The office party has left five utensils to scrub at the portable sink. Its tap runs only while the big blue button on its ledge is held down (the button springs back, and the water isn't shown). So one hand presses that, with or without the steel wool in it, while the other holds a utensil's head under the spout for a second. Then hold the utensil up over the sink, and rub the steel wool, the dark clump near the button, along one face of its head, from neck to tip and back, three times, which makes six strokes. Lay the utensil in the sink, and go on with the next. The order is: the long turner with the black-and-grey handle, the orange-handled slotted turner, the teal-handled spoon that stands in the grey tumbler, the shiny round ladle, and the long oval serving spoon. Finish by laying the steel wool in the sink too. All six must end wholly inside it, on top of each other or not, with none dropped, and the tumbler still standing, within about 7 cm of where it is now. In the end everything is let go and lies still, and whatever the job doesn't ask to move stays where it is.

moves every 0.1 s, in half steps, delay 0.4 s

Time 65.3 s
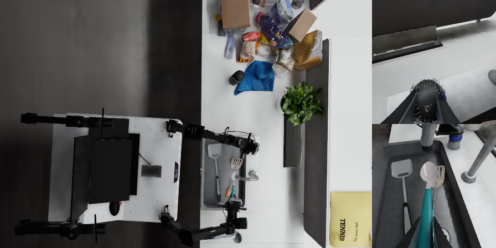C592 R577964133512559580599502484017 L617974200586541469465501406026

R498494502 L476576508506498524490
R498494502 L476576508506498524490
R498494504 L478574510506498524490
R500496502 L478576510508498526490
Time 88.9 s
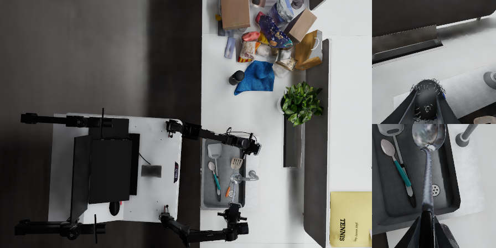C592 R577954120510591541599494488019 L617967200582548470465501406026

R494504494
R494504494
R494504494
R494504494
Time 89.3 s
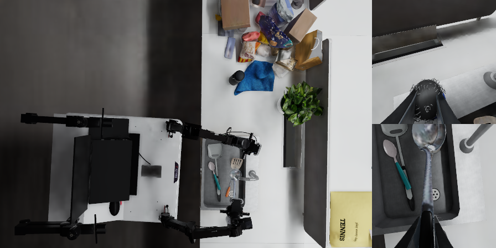C592 R577954121508591540599495490019 L617967200582548470465501406026

R494504494
R492504496
R494504496
R494504494
R494504494
R494504494
R494504496 L500520502
R494504496 L500540502
R494504496 L494554502
R494504496 L492554502
R494504494 L486566504
R494502496 L482578506500502508490
R496502496 L480568506502502510490
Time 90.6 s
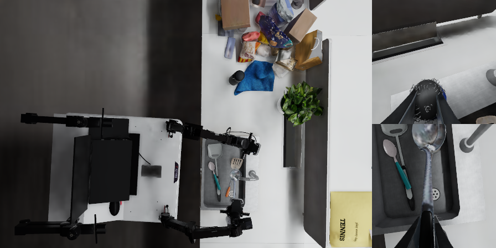C592 R577954120508591540599496489019 L617971200584546470466501406026

R496502498 L478572506504500516490
L478572508504498520490
L478572508506498522490
L476570508506500524490
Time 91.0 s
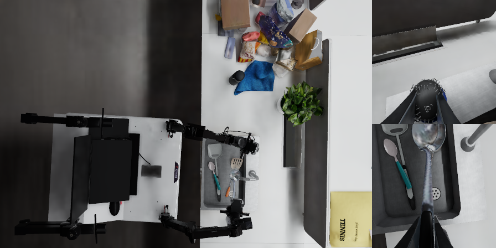C592 R576954120507592540599496489019 L617973200587539468465502406026

L476570508506500524490
L476570506506500524490
L476572508506498524490
L476570508506498524490
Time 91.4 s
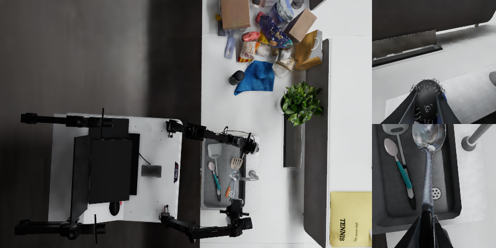C592 R576955120507592539599497489019 L618973199587537468465502406026

L476572508506500526490
L476570508506500526490
L476572508506500526490
L476570508506498524490
L476570508506498524490
L482542506506500524490
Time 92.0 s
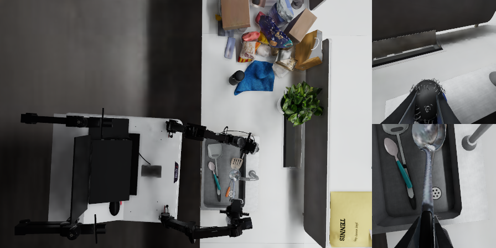C592 R576955120507592539599497489019 L618973199587537468465502406025

L488514502506500524490
R488500520 L482476504508500524490
R473502544 L480436504506500516490
R459500573 L444446499518520518490
R453500587 L416458491528542514490
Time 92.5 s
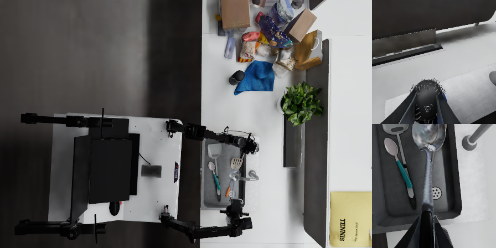C592 R576955120507592539599497489019 L618973199585541468464501407025

R451500589 L398476480534558515490
R453502587 L398488480536560515490
R461502575 L396494480536560517490
R469502566 L394494482536560515490
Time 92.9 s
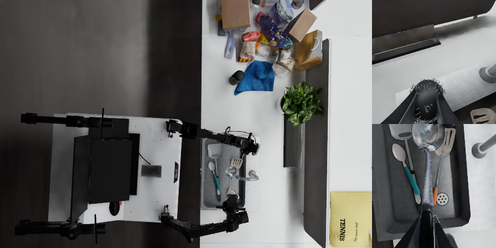C592 R566956133505592539600498491019 L607962199575554462451507413025

R487500536 L394492480536562515490
R500500514 L392494480536564515490
R508498502 L390494480534564517490
R508498500 L388494484534562517490
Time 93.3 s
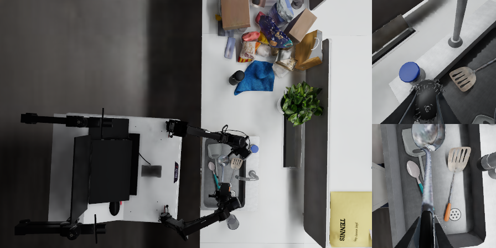C592 R558956146506592538600498491019 L592960197557568453426517435025

R506498502 L402492486530554514490
R506498502 L416494493526546512490
R506498502 L450498499516526508490
R506498502 L474504502508512506490
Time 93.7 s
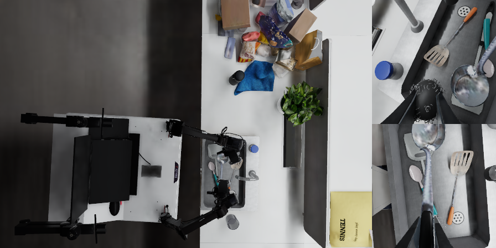C592 R557956147506592538599498490019 L575958193532582453406520471025

R506498502 L490504502
R506498504 L494502500
R504498502 L494502500
L494502500
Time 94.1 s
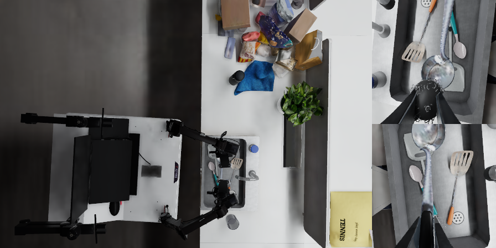C592 R558956147506592538599497490019 L565956192519588457402518492025

L494502500
L494502500
L494502502
L496502500
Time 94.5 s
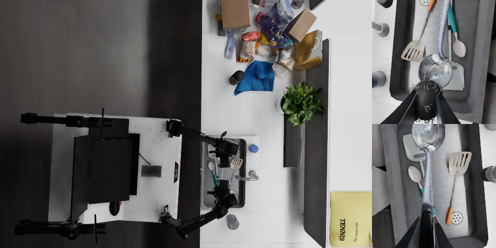C592 R558956147507592539599497490019 L565956192519588457402518493025

hold
hold
hold
hold
L496520476502506508490
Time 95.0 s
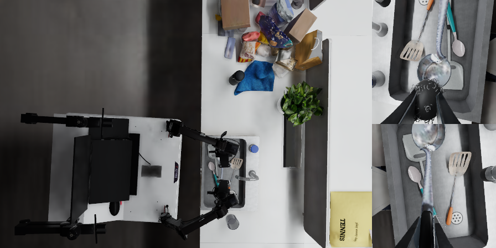C592 R558956147507592539599497489019 L564957191518589458402516494025

L495538452506512516490
L493550438508516522490
L493548440508516522490
L497542462506510516490
L498538482504504510490
L500530496
L502530500
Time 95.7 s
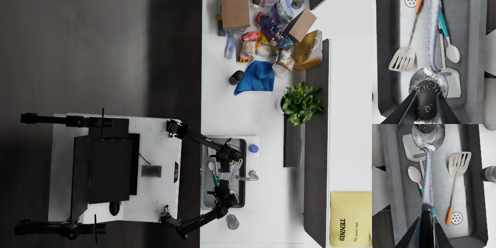C592 R558956147507592539599497489019 L564965181504592460400506504025

L502522504
R498498504 L502514506
R498496506 L508518526502492506490
R498496506 L511526546504486508490
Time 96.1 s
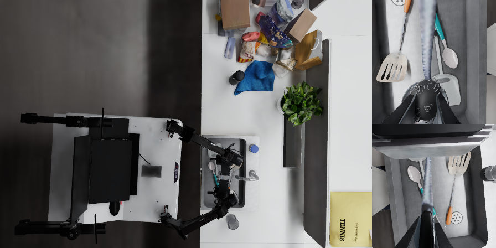C592 R558956147508592537599496489019 L564971179499592462400502506025

R498498504 L509504554502484502490
R498498504 L503480552500484496490
L505476554502486492490
L505484546502488496490
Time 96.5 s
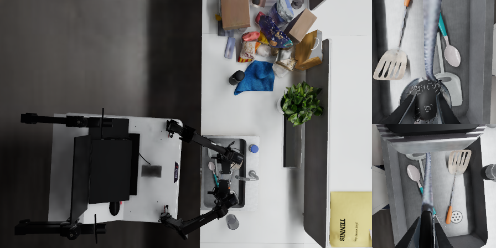C592 R558956147507592538599496489019 L566974184499592462400499500025

R496500496 L502498526504492498490
R494502492 L502506518506496500490
R494502492 L500512500508502500490
R496502494 L498516484508506502490
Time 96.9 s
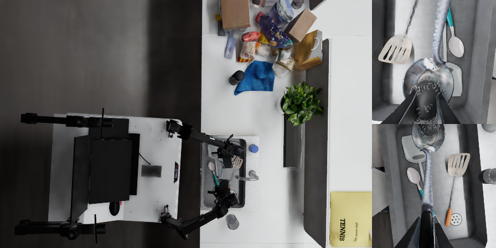C592 R559956148508591540599496489019 L566970190504591459400501493025

R496502494 L499532468508510506490
L497540458506512508490
L491520452504514504490
R500496504 L489496452500514496490
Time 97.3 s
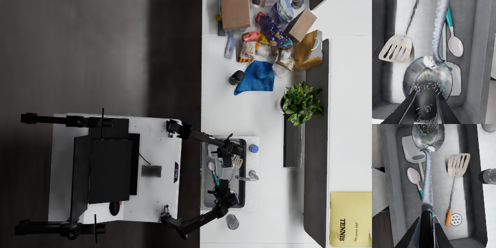C592 R559956148507592539599497489019 L566972188502592461400500496025

R500494506 L491484466498510494490
R500496506 L492484478498506496490
R500496506 L500500504500498500490
R502496506 L506518522502494506490
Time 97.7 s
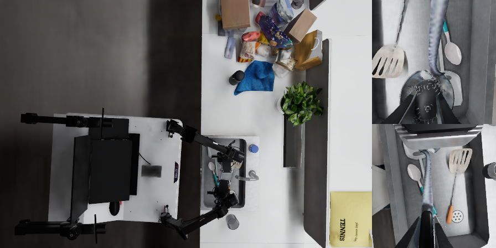C592 R558957147507593537599497489019 L564975179497593463400499506025

R502496504 L507518542504488506490
R500496504 L509512554504484506490
R500496504 L505490554500484500490
R500496504 L505472556500484494490
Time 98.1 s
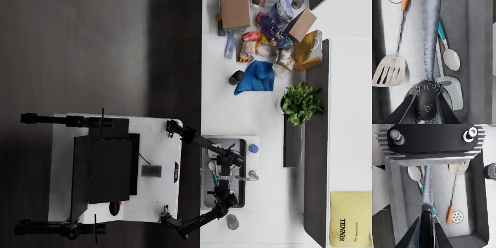C592 R558957147507593537599497489019 L565975180497593463400499505025

L503480548504486494490
L503496536504490498490
R496500494 L502508518506496500490
R496502492 L502508508506500500490
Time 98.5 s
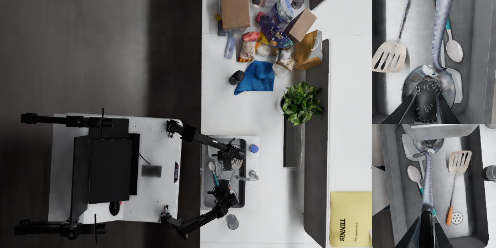C592 R559956148507592539599497489019 L566973188500592461400499496025

R496502492 L500518488508504500490
R498500494 L498528472508510504490
R498500496 L497532458508512504490
L495528452506514504490
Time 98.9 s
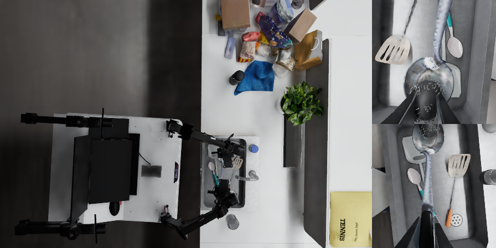C592 R559956148507592540599496489019 L566972189501592460400499495025

R500496504 L491504456502514498490
R502496506 L489484460498512494490
R502496508 L492482476496506496490
R502496508 L494490490
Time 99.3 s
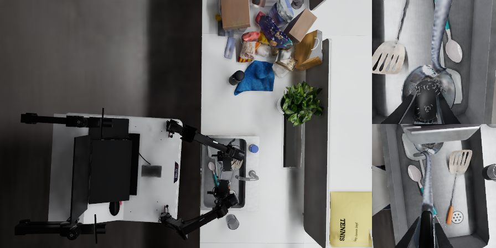C592 R558957147507593537599497489019 L565977181496593464400497504025

R502496508 L502510516502494504490
R502496508 L509524534504490508490
R502496508 L511514550502486506490
R500496506 L507498556500484502490
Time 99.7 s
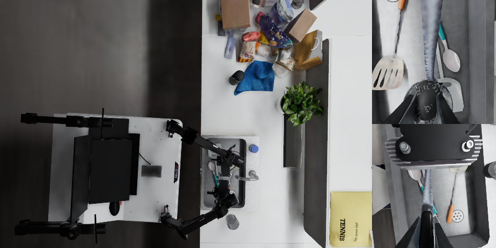C592 R558957146507593537599497489019 L564976177496593463400499508025

R500496504 L503484554502484496490
L505478554504486494490
R500500496 L505490538504490496490
R498502492 L504504530504492500490
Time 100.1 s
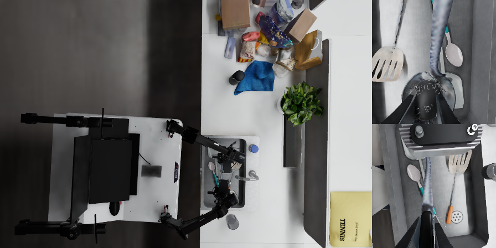C592 R558956147507592538599497489019 L566977183495592462400495501025

R496504488494502502490 L502510508506498500490
R496504488494502502490 L500508494508504498490
R496504488494502502490 L498522476508508502490
R496502490 L497534462506512506490
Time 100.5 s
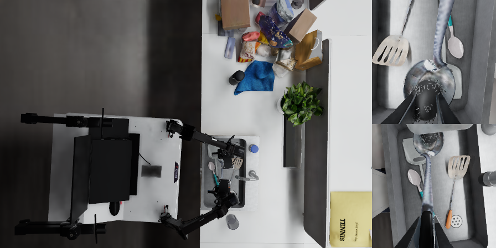C592 R559956149507591541599496490019 L566974188499592460400497495025

R498502490 L493524452504514504490
L489508446502516500490
L491490460498512496490
L488484474498508496490
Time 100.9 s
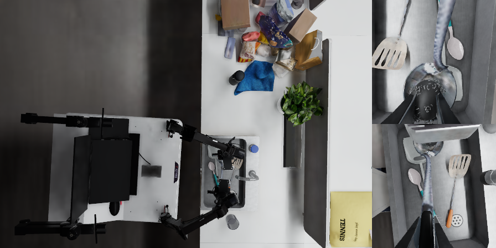C592 R558956148507592539599497489019 L566977184496593463400496500025

L492490488
L496492494
L498494498
L498496500
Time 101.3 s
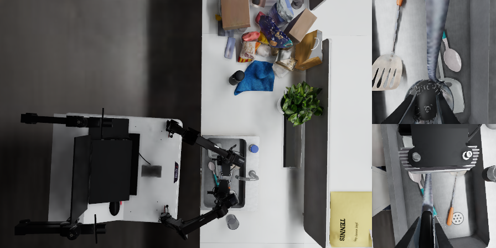C592 R558956147507592538599497489019 L565977177494593464400497508025

L496496500
L496496500
L496496500
L496496500
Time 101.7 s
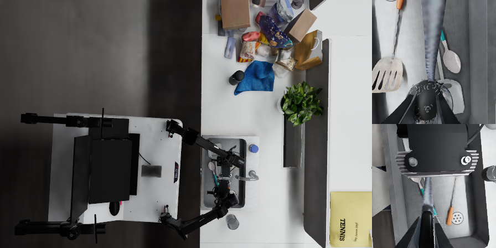C592 R558956148507592539599497489019 L564976176495593464400498509025

L496496500
L496496500
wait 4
L498478502
L496458504
R510526506510504498490 L520446514490482494490
R516552514524508496490 L544448525482466490490
R528582524538512495490 L575462533474450484490
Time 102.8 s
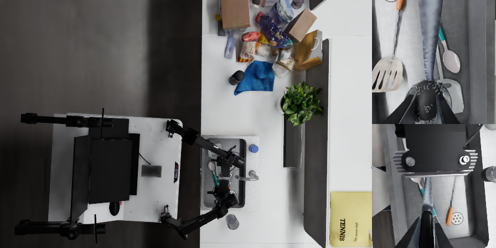C592 R558956148507592539599497490019 L564974176495593464400498509025

R535592533548514493490 L591478533470442482490
R541594541554516489490 L597486532468438479490
R543590541556516489490 L601482532468438477490
R541584539552516489490 L601478532466438477490
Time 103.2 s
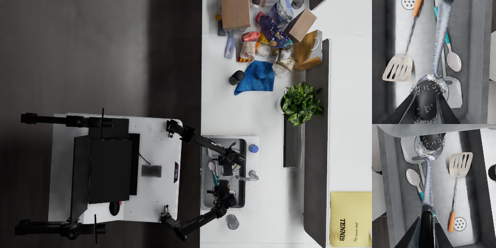C592 R559966149509587548599498485019 L570966180507589456400504492025

R539584537550514489490 L603478534466438477490
R530576528538510493490 L605482536466436475490
R524560520528508494490 L605486540468434475490
R514536512516504494490 L607492544468434475490
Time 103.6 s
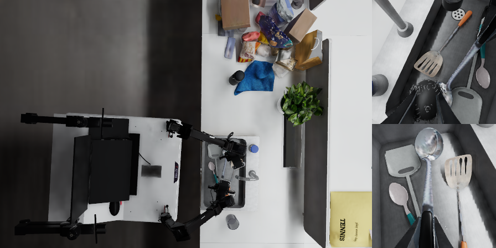C592 R565985154520568571596500474019 L586965187535578449412510454025

R504526508508500496490 L607498546468434473490
R500514504 L595508542472442478490
R498510502 L581506537476450482490
R496510500 L552496525484468486490
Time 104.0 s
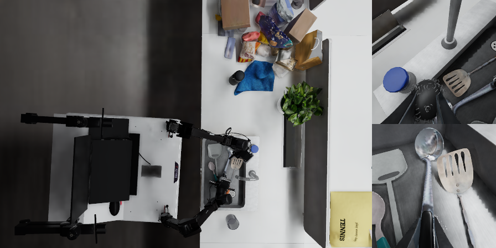C592 R569998158526553580595501468019 L605965194566561456441507420025

R496510500 L528492516492482490490
R496510500 L514492510498492494490
R496510500 L512494508500494496490
R496510498 L510496508
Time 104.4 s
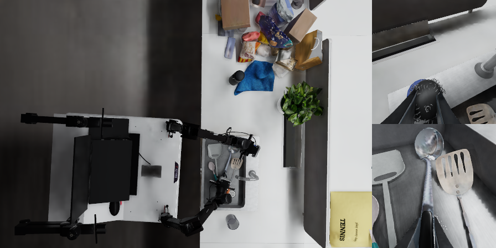C592 R570999158527552581595500469019 L615968198580551467462500408025

R496510498 L510496508
R496510496 L510496506
R496508496 L510496506
R498508496 L510496508
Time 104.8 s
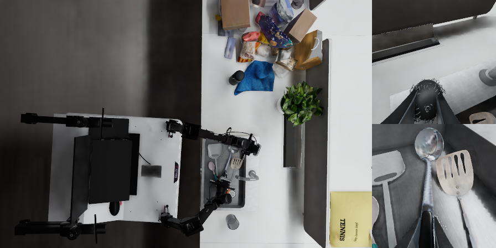C592 R570998158527551582595500469019 L616967199581550468463500407025

R498508498 L510496508
R496508498 L510496506
R496508496 L510496506
R498508496 L510496506
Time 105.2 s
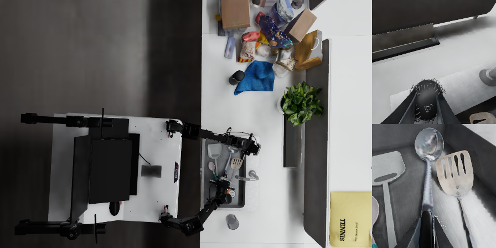C592 R570998158527551582595500469019 L616967199581550468463500407025

R498508496498502504518 L510496508
R496508496498502504518 L510496508
R496508498498502504515 L510496506
R498510498 L510496506
R498508498 L510496508
R498508496 L510496506
R498508496 L510496506
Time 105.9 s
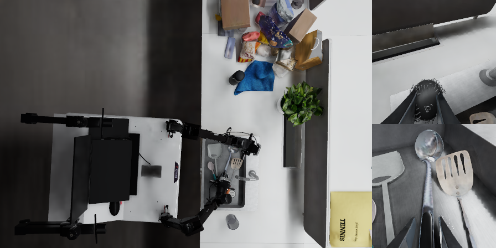C592 R570998158527551582595501469035 L616967199581550468463500407025

R496478480 L508496504
R495446462496506502500 L508494504
R495404442498508500500 L508494504
R497380434498510498500 L508494504
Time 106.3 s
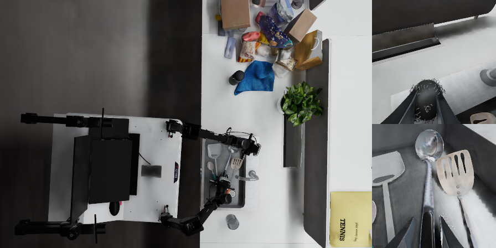C592 R570999158526551582595501469035 L616967199581550469464500407025

R489388412498512502500 L508494504
R488402396498516504500 L508494504
R488440364496522506500 L506496502
R489470346496526506500 L504498502
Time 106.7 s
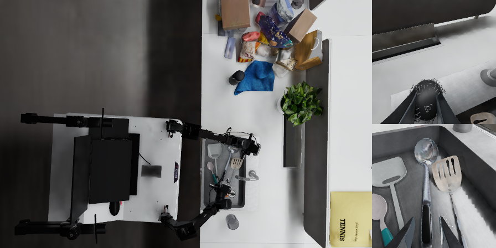C592 R569984149530552580593501464035 L616967199581550469464500407025

R487492336496528506500
R485496338496528504500
R487492340496526502500
R487492340496526504500
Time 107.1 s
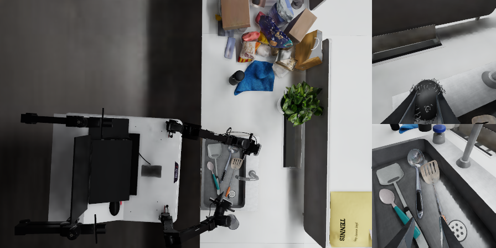C592 R568971125541554574587503450035 L616967199582549470465500406025

R487490340496526504500
R487492340498526504500
R487494342498526504500
R489494344498526502500
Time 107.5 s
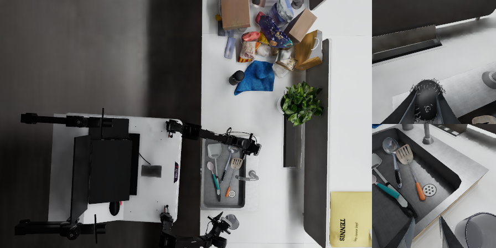C592 R567970088555558561572504431035 L617967199582549470465500406025

R489492344496526502500
R489492342496526504500
R489498342498526504500
R489506344498528504500
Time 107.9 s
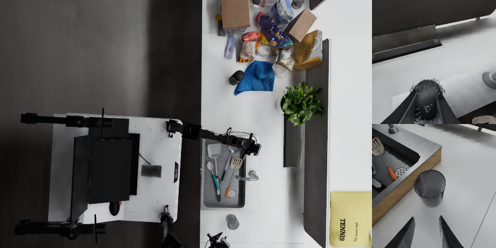C592 R566970060563560549559504419035 L617967199582549470465500406025

R488538362498524504500
R490564378498522504500
R494576406498518504500
R495566424496514502500
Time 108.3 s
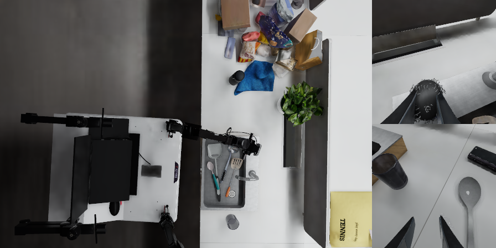C592 R564971029570562535543503410035 L617967199582549470465500406025

R499532458496508500500
R500506482
R502492496
R500492498
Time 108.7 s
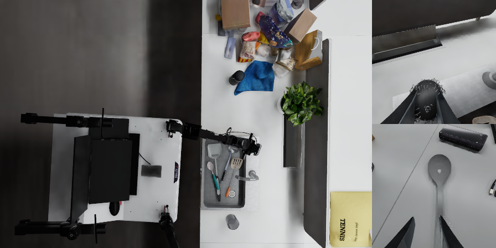C592 R563985009572564526531503405035 L617967199582549470465500406025

R500494498
R500492498
R500494498
R500494498
